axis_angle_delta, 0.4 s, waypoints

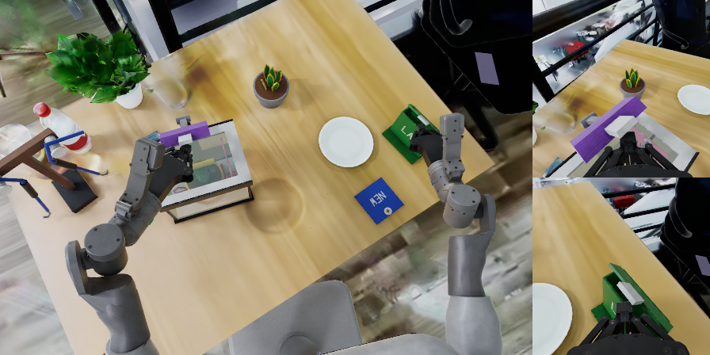R 519 -373 141, 89 -12 -43, -8 -99 11, 0. L 500 184 301, 77 -53 -36, -57 -82 0, 0. Camera 177 83 1025, 31 -6 -95, -18 -98 0

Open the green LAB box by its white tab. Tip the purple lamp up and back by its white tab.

right position: 1.4 -2.0 2.3; rotation: 0.06 0.24 -0.97 3.7
left position: 4.6 0.4 3.9; rotation: 0.45 0.56 -0.70 5.3
